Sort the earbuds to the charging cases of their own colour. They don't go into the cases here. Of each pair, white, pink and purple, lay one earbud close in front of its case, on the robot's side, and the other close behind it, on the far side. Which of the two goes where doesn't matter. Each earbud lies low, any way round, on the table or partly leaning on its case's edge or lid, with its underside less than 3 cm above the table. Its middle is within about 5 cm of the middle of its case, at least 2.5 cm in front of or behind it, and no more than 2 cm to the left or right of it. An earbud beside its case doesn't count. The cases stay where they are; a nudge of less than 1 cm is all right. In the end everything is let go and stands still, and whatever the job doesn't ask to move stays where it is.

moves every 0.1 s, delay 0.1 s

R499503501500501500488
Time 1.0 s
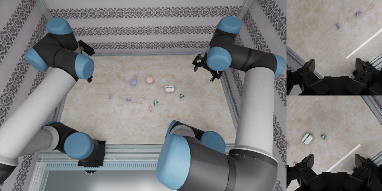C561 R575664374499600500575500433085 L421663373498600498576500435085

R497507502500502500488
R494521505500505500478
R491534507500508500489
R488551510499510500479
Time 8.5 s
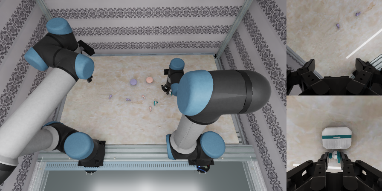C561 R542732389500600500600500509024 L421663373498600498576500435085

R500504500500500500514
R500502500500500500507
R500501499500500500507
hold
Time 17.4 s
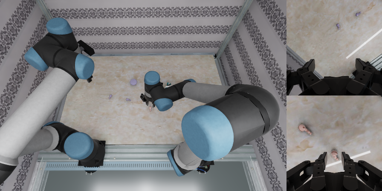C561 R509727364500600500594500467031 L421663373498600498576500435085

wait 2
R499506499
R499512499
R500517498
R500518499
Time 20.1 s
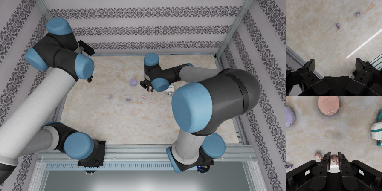C561 R508722392500600500600500495015 L421663373498600498576500435085

R501504581499477500490
R501508573499479500490
R500510566500481500490
R500514545500487500490
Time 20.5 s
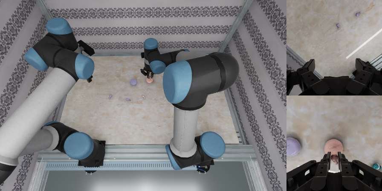C561 R508724422500600500597500525015 L421663373498600498576500435085

R500515531500491500490
R501517513499496500490
R501516507
R501515502
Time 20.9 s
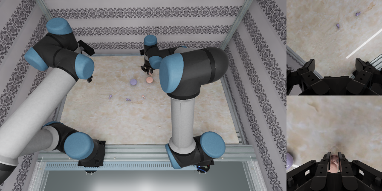C561 R508728430500600499594500533015 L421663373498600498576500435085

R500514501
R500511499
R499508498
R499504497
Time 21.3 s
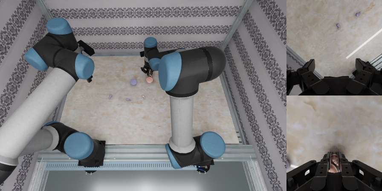C561 R508732430500600500594500533015 L421663373498600498576500435085

R499503497
R499502498500500500514
R499501499500500500507
R499500499500500500507
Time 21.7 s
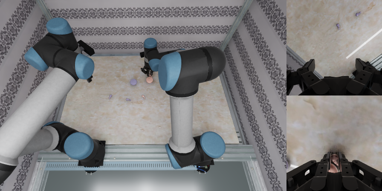C561 R508733430500600500594500533019 L421663373498600498576500435085

hold
hold
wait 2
R500491500
R500482500
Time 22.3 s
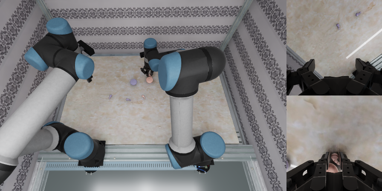C561 R508733429500600499594500533022 L421663373498600498576500435085

R500476500
R499477501
R497479493
R495480484
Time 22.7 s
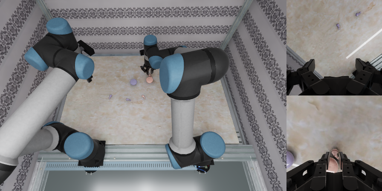C561 R508727429500600499594500533022 L421663373498600498576500435085

R490486463501499501500
R486491447501498501500
R481499430501497500505
R479503424500497500505
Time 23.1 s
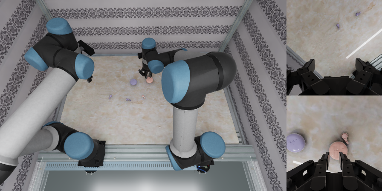C561 R504723414500600499594500534022 L421663373498600498576500435085

R480508427500497500506
R483509434
R488507455
R492505469501499500500
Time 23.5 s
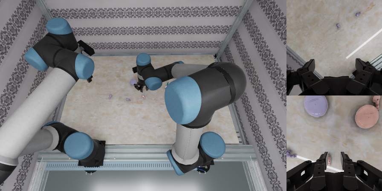C561 R497726389500600499593500537028 L421663373498600498576500435085

R496501488
R498500495
hold
hold
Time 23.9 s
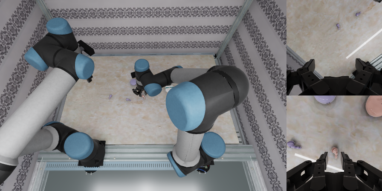C561 R496727384500600500592500538028 L421663373498600498576500435085

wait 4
R500505501500501500500
R500512500500502500500
R500517500
R501519499
R501515499
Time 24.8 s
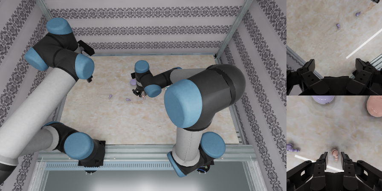C561 R496731384500600500593500536028 L421663373498600498576500435085

R502512498
R501507498499500500492
R502505498499500500492
R502501498499500500473
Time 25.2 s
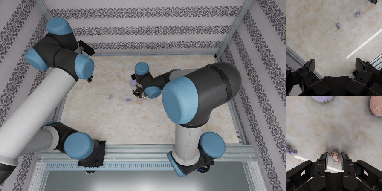C561 R496733384500600500593500536024 L421663373498600498576500435085

R502498499499500499480
R501499499499500500482
R501500499500500500485
R501501499500500500485
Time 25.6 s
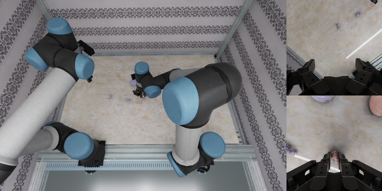C561 R496733384500600500593500537015 L421663373498600498576500435085

R501501499500500500485
hold
hold
hold
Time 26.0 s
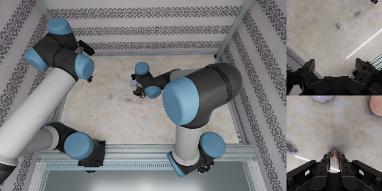C561 R496733384499600500593500537015 L421663373498600498576500435085

hold
R501492500
R501483500
R502478503500502500490
R503479507500504500490
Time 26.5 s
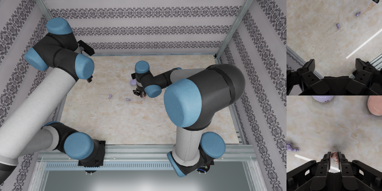C561 R496729384500600500593500536015 L421663373498600498576500435085

R510483523500513500490
R515485537500520500490
R522494552501529500490
R524502557500531500490
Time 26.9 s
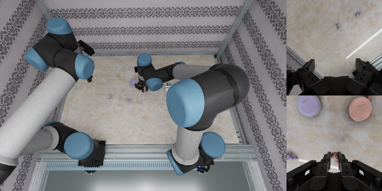C561 R501723394500600499599500516015 L421663373498600498576500435085

R520510546500525500490
R513513532500517500490
R505515513500508500490
R502516507500504500490
